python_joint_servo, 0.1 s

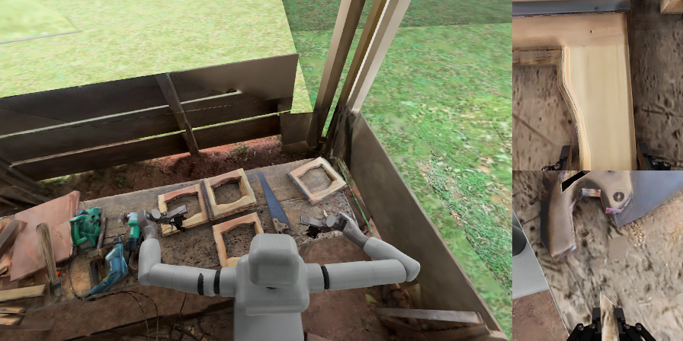R joints 69 88 -98 -119 32 27 40, 297 -260 37, 12 39 -91, 96 -28 1, 14. L joints -36 70 46 -56 -17 -11 -77, 392 499 16, 12 -45 -88, -96 -28 1, 70. Camera -120 44 1337, 56 -1 -83, -4 -100 -2
right.servo_j([1.200, 1.532, -1.707, -2.082, 0.553, 0.469, 0.699])
right.gripper.move(0.014)
left.servo_j([-0.623, 1.228, 0.810, -0.973, -0.302, -0.198, -1.348])
left.gripper.move(0.070)

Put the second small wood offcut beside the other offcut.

right.servo_j([1.203, 1.536, -1.704, -2.082, 0.556, 0.469, 0.698])
right.gripper.move(0.000)
left.servo_j([-0.626, 1.231, 0.809, -0.975, -0.304, -0.197, -1.349])
